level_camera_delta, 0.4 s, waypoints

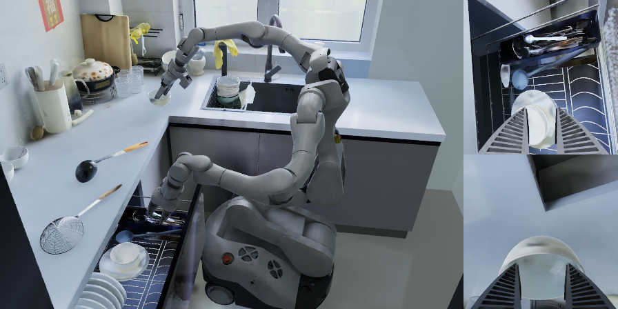R -363 1010 2006, -49 84 21, -43 -3 -90, 68. L -297 1162 1264, -40 89 21, 87 44 -22, 41. Base. Camera 1109, 0 56 83, 100 0 0

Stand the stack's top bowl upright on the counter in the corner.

R494506493500497499519 L500500500500500500501 B500500500
